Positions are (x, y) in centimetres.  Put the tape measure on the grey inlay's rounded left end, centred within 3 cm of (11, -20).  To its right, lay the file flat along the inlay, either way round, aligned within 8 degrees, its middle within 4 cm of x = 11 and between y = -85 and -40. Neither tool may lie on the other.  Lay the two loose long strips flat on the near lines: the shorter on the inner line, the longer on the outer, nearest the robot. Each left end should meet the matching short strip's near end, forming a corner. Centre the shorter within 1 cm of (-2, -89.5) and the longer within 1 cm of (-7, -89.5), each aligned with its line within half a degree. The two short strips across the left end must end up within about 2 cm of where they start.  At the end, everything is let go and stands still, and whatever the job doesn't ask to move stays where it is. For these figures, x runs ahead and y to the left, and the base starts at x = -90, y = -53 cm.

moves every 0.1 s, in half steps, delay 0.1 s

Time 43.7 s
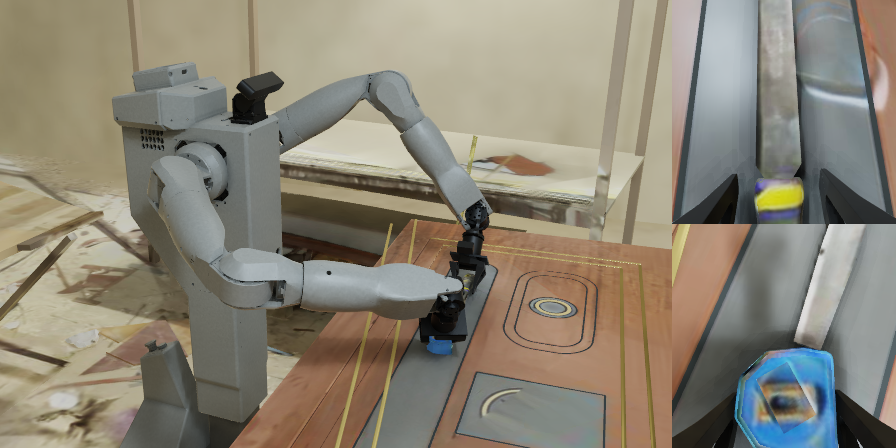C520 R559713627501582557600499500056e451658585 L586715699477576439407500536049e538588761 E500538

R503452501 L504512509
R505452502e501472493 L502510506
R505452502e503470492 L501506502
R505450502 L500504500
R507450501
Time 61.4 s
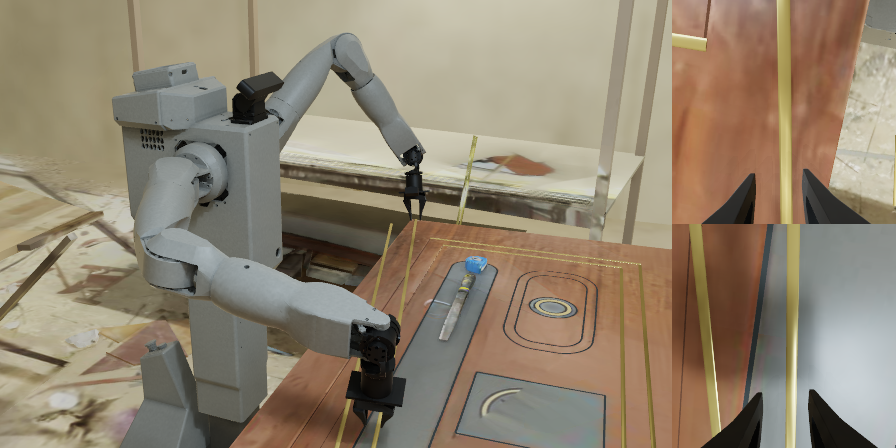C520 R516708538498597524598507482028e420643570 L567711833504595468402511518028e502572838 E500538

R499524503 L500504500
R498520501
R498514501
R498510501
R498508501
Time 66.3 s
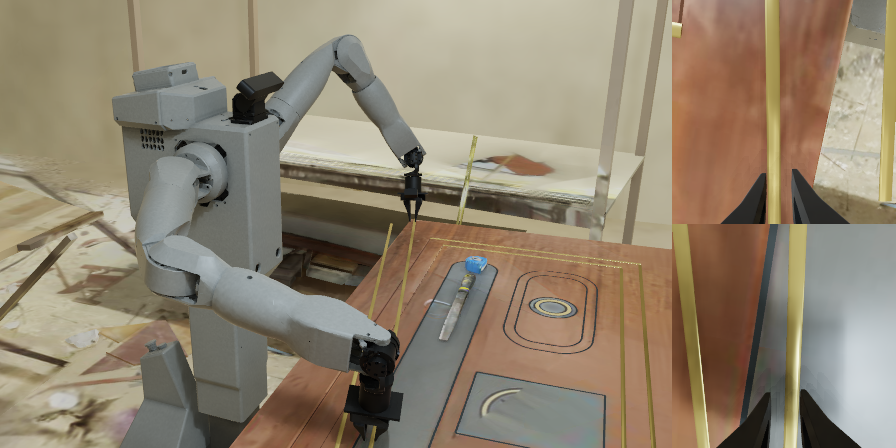C520 R515715538495597523598509483022e420646571 L566712834500595470402505517021e503573838 E500538

R507472495 L510488492499502492500e484496509
R508490499 L508500492497500493500e488504514
R506500500 L502510495
R505506502 L502514499
R504506500 L502512499
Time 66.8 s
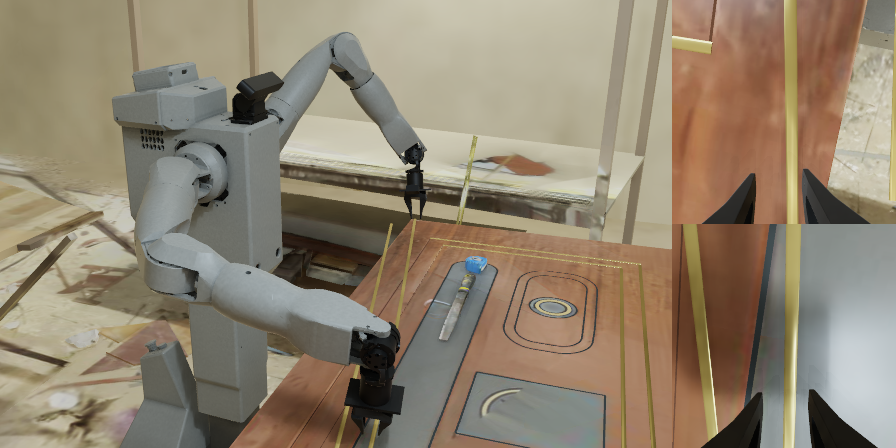C520 R515712538495597523598509483028e420645571 L568710833503595468402509518028e501571839 E500538

R504506498 L500512500
L502506499
R504496500
R504496500 L504500500
R503494501 L504500500
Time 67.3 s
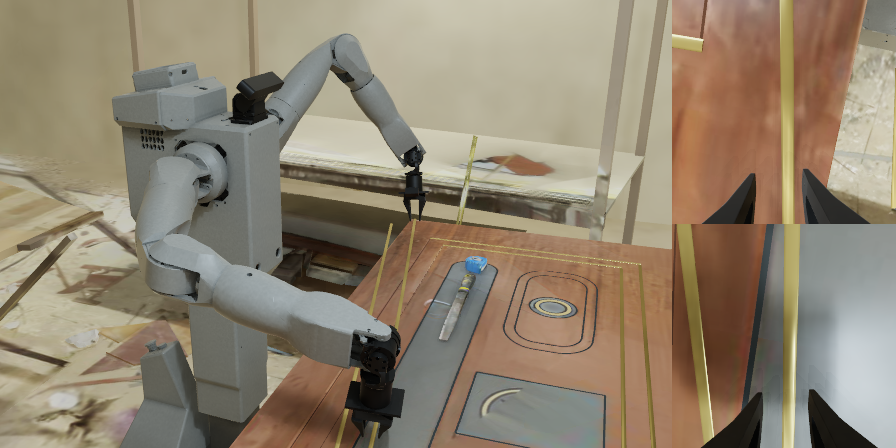C520 R515713538495597523598509482028e420646571 L567712833503595468402509517028e501572840 E500538

R503496501
hold
hold
R498506501 L498508501
R496514500 L494514502502500504500
R494516502 L490520502502500506500
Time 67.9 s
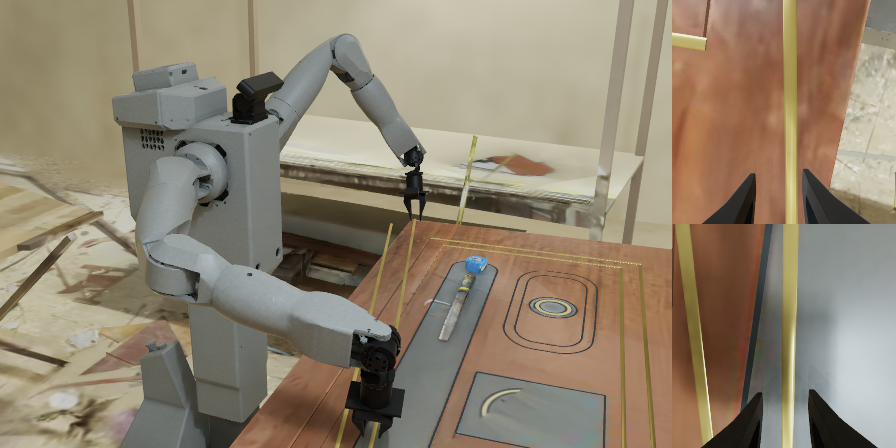C520 R515713538496597523598509482028e420646571 L568712833504595468402510518028e501572840 E500538

R490518502 L487522501500500506500
R492518501 L490520502
R493518499 L494516502
R496518500 L496516502
R496518502 L497514499
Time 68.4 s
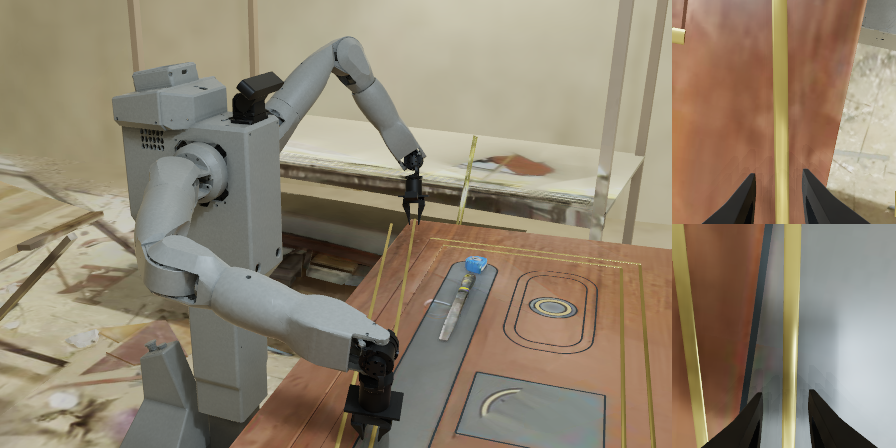C520 R515716538496597523598508482028e420647571 L566715833501595469402507518028e503575840 E500538

R496518500 L497516499
R497518499 L498516501
R497512499 L498512501
R498510501 L496508502
R498510501500500500484 L498504501500500500480
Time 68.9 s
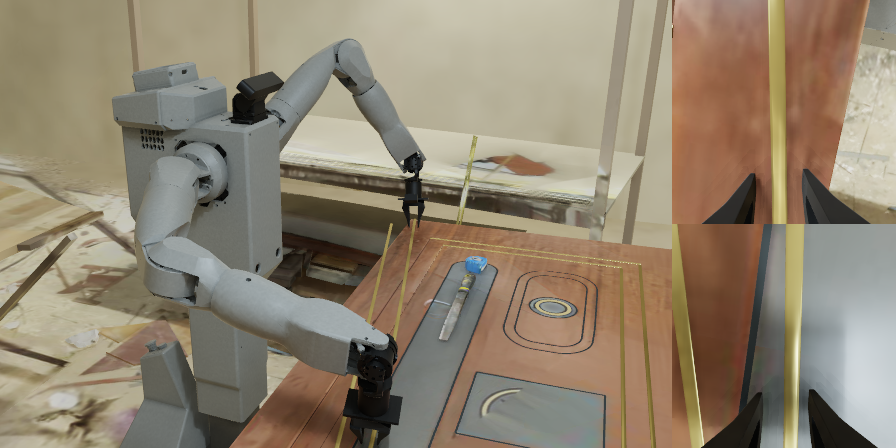C520 R514718538497597523598508482028e420647571 L566717833501595469402507518028e504576841 E500538

R499510503500500500484 L498504501501500502480
R496510502501500502491 L498504501501500502491
R496510500 L500504500
R496510502 L498506501
R498508501 L498504501
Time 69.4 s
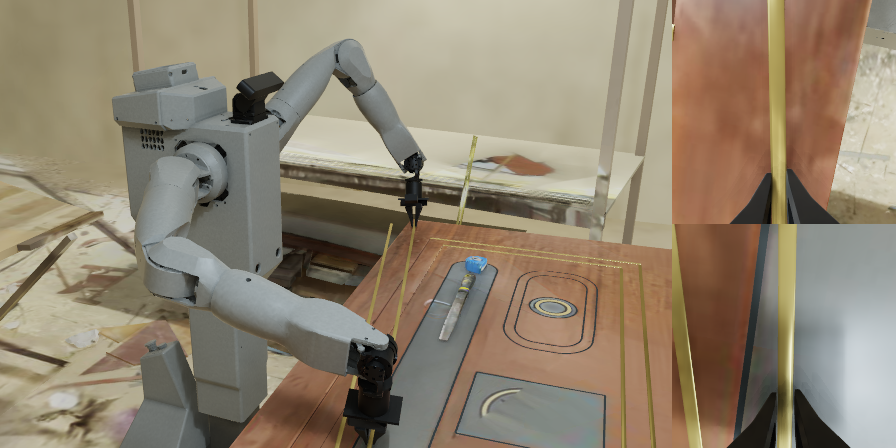C520 R515718538497597524598507482011e420647571 L566718833501595469402507518009e504576840 E500538

R498508501 L498504501
R498508501 L498504501
R498508501 L498504501
R498508501 L498504501
R498508501 L498504501
R498508501
R498506501
R498508501
R498508501
R498506501
R498506501
R498496501 L500472500
R498486501 L500442500
R498482501 L500438500
R502484499 L518452482498504494500
R506486498 L519478468496504495500e489492500
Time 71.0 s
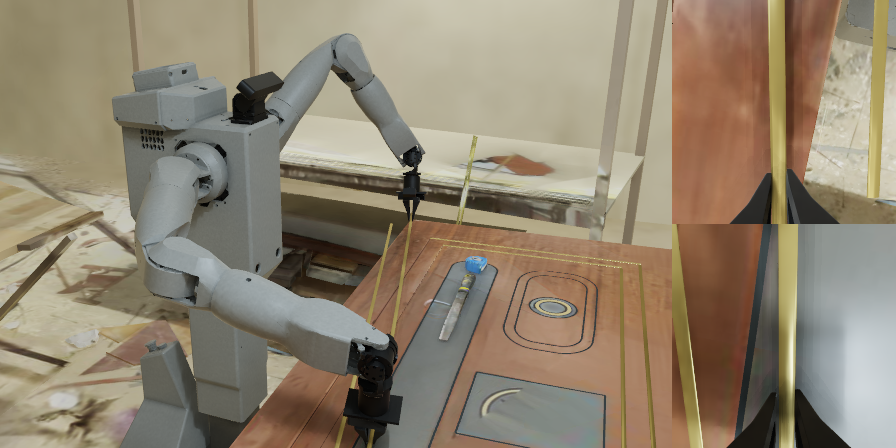C520 R515718538497597524598508483011e420647571 L564711835499596471402504517009e502572839 E500538

R509488496 L513492453e496500502
R511488495 L507498445
R515488494499504498500 L512496430497504499500
R518488492 L516496424
R520488492 L517496421
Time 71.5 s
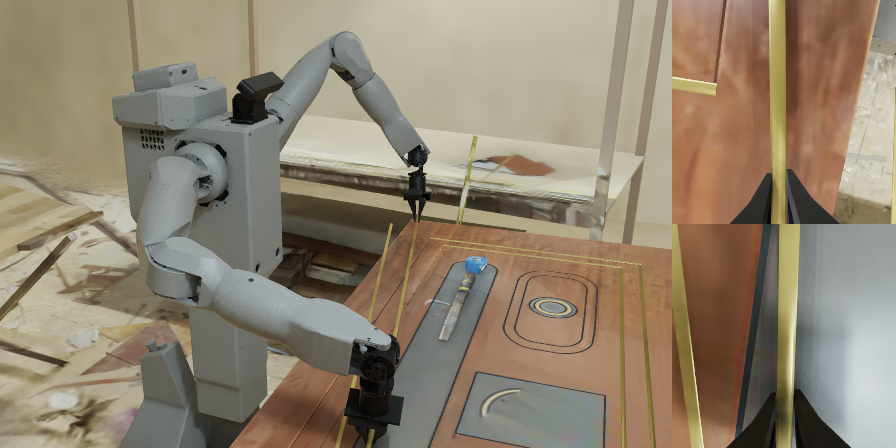C520 R515718538495597524598509482011e421647571 L568710825500595470402506519009e502571838 E500538

R523488493 L514498423e510506494
R519488494 L509498453e503506501
R521486493498504496500 L509498453497502499500
R521486493498504496500 L509500442
R519488494 L510498450
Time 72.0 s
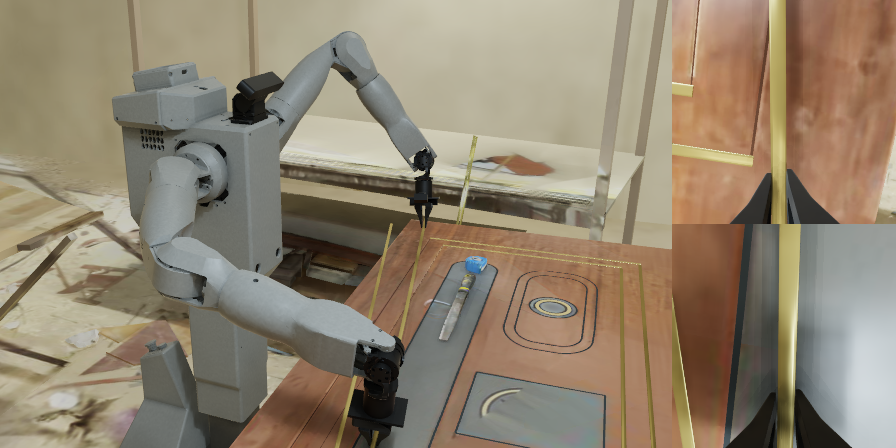C520 R517718537495597524598510480012e424648572 L572709808500595470402506520009e506571834 E500538

R520488496 L508498447498504501500
R521488493 L510498442
R519486494 L510498452e509510496
R522486495500502494500 L510496450e508510499
R521486493500504494500 L511500443498502501500
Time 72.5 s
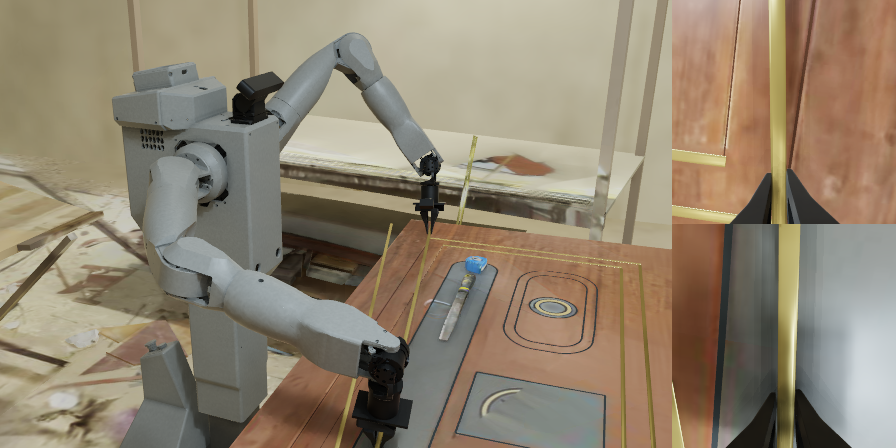C520 R519718536495597524597510479012e426648572 L574709795499595470402506521009e510572831 E500538

R519486494 L509500453
R521486498 L508500451
R524486494 L512500445499502498500
R524486494 L515498433
R524486496500502496500 L514496440497504499500e517510484
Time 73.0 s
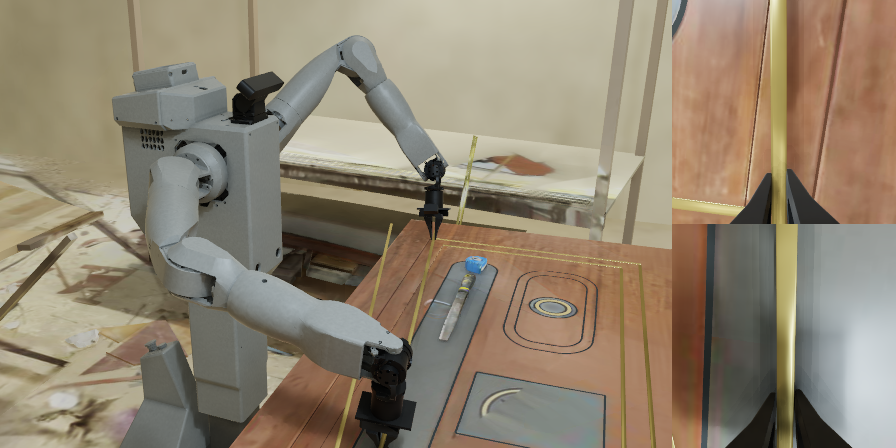C520 R520718535496597524597510478012e428648573 L576710784499595470403506522009e513574829 E500538

R521486498 L506498467e507510497
R518486497 L503500481
R516486498 L504500483
R514488498 L505512485
R514488498 L505518491
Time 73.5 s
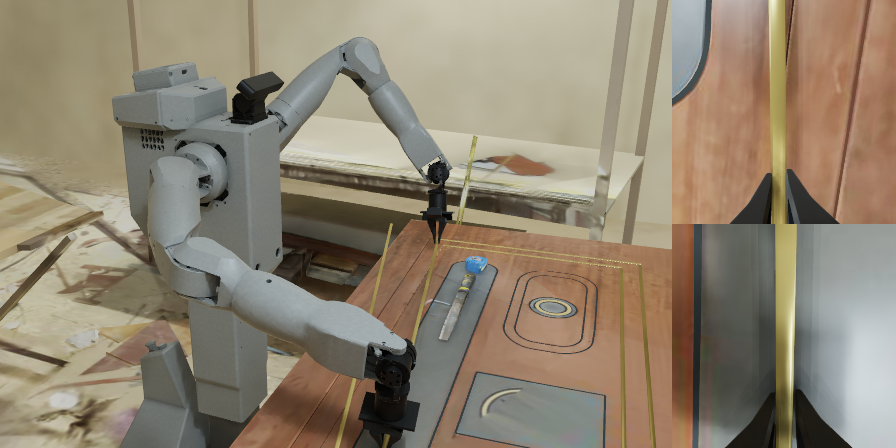C520 R522718535496597524597510477012e431649574 L578710775498595469403506524009e516576826 E500538

R514488498 L504522498
R513490499 L504518498
R509494501 L504514498
R506498500 L505512496
L505512496
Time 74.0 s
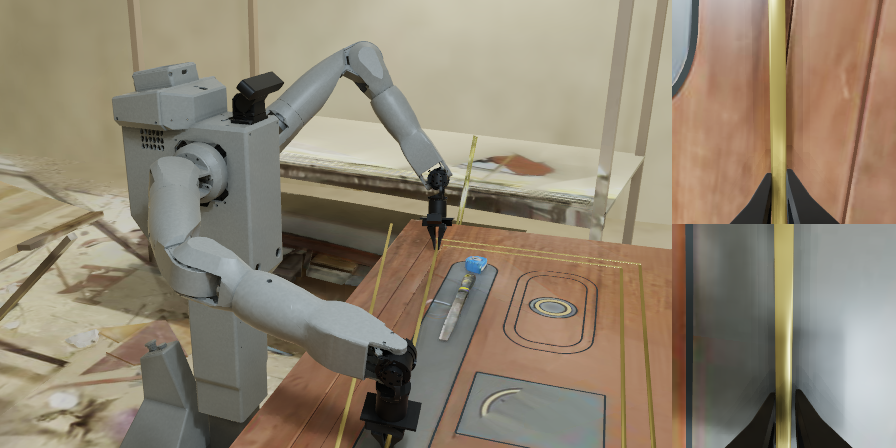C520 R523718534497597524597508477012e431649574 L578715774498595470403505523009e519579825 E500538

L506512498
L506508498e502514510
L506502498e498510512
L506498498
L506496498
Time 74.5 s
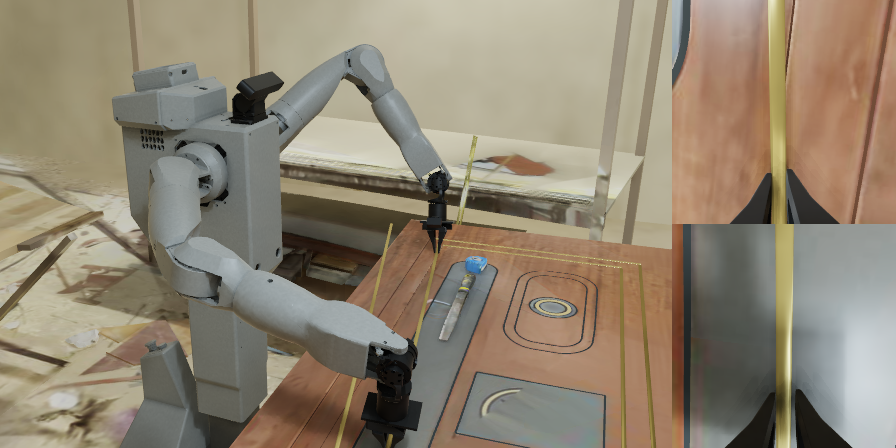C520 R523718535498597524597508477012e431649574 L578717774498595469403506523009e520581826 E500538

L505496496
L505496496
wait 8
L500502500500500500507
L498500501500500500507
R500476500 L501476502500500500510
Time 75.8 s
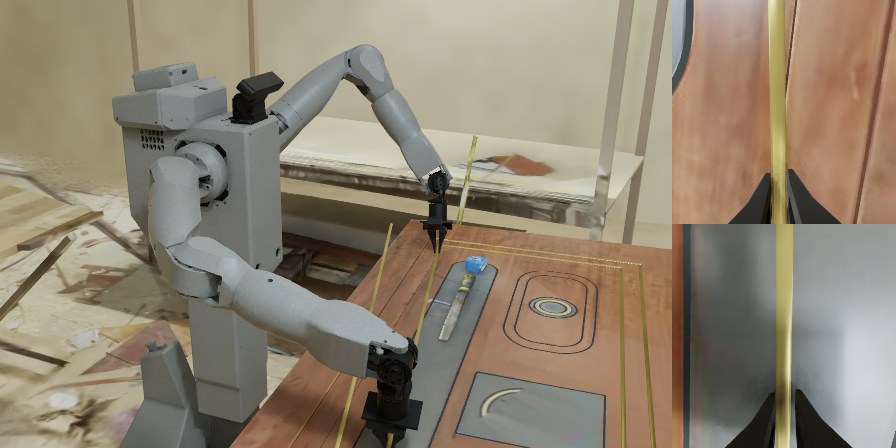C520 R523717534498597524597508477012e431648574 L578717774498595469403506524012e519580826 E500538

R500454500 L501454502502500499506
R500450500500502500517 L495444509501500497511
R497460499499502498517 L486448512499500498509e459472526
R481480506498500501510 L466470532500498500505e454484541
R467490509499498503500 L455490547
